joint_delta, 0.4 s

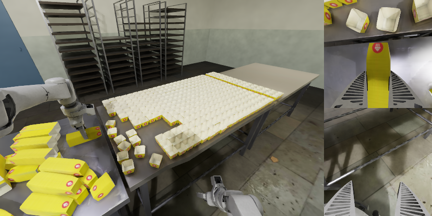R joints -68 0 1 -101 1 -55 0, 421 -235 -224, 47 0 -88, -2 -100 -1, 119. L joints -34 51 100 -52 -13 29 -62, 638 510 73, 17 10 -98, -86 -47 -20, 60. Base. Camera 43 27 631, 84 1 -54, 0 -100 -2

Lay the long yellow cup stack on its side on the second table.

L507479495532485516501496 B500500500
